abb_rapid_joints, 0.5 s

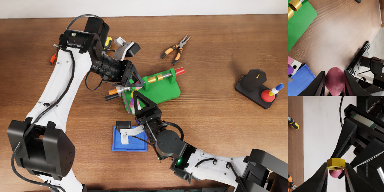R joints 59 91 29 64 33 -91, 292 53 223, 90 44 3, -2 -2 100, 21. L joints -13 109 100 -77 47 9, 333 48 228, -12 -72 -68, -36 -61 71, 22. Camera 39 34 883, 36 0 -93, -2 -100 -1
T_ROB_R: MoveAbsJ [59.0,91.1,28.8,63.9,32.6,-90.6], vmax, fine, tool0;
T_ROB_R: g_MoveTo 21.2;
T_ROB_L: MoveAbsJ [-13.3,108.8,100.2,-77.0,46.9,9.0], vmax, fine, tool0;
T_ROB_L: g_MoveTo 22.4;

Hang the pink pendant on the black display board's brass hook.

T_ROB_R: MoveAbsJ [58.9,90.5,28.6,63.5,31.3,-90.4], vmax, fine, tool0;
T_ROB_R: g_MoveTo 8.5;
T_ROB_L: MoveAbsJ [-13.0,108.0,99.0,-76.3,47.4,8.7], vmax, fine, tool0;
T_ROB_L: g_MoveTo 38.9;
